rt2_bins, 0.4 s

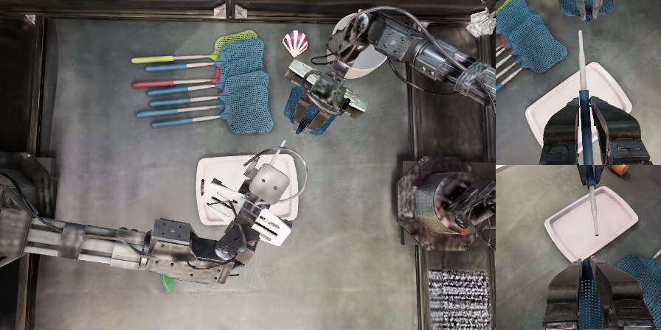R 140 -135 144, -63 36 -69, 51 86 -2, 8. L 31 -57 153, 53 -32 -79, -51 -86 1, 11. Camera 0 -9 854, 10 -4 -99, 1 -100 4

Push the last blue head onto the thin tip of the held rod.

0 126 134 131 129 131 132 255 129 129 128 128 128 128 255
